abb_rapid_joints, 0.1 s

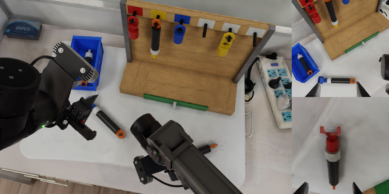R joints 50 113 103 -83 17 -72, 273 -58 93, 15 -22 -96, 84 54 1, 49. L joints -31 85 128 -82 -6 5, 301 154 384, 69 -31 -66, -49 -87 -10, 42. Camera 120 1 817, 40 8 -91, 19 -98 0
T_ROB_R: MoveAbsJ [49.8,112.6,103.1,-83.1,16.8,-72.0], vmax, fine, tool0;
T_ROB_R: g_MoveTo 48.9;
T_ROB_L: MoveAbsJ [-30.6,84.6,128.5,-81.9,-6.5,4.8], vmax, fine, tool0;
T_ROB_L: g_MoveTo 42.5;

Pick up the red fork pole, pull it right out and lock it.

T_ROB_R: MoveAbsJ [49.7,112.5,102.8,-83.0,16.6,-72.3], vmax, fine, tool0;
T_ROB_R: g_MoveTo 48.7;
T_ROB_L: MoveAbsJ [-30.5,84.7,128.5,-81.9,-6.5,4.8], vmax, fine, tool0;
T_ROB_L: g_MoveTo 43.6;
